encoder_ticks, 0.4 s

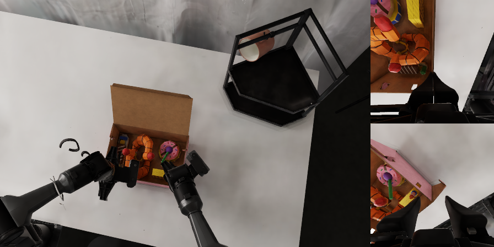R joints 38 92 -66 0 66 74, 245 -123 108, 0 0 -100, -63 -78 -1, 58. L joints -43 94 -63 0 60 47, 232 94 96, 2 -1 -100, -100 -4 -2, 2. Camera 122 -165 1272, 27 6 -96, 21 -98 0
2483,3099,1303,2050,2796,2892,58,1564,3116,1329,2045,2731,2579,2

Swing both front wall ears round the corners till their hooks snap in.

2482,3113,1318,2049,2773,2886,59,1564,3116,1329,2045,2731,2579,0
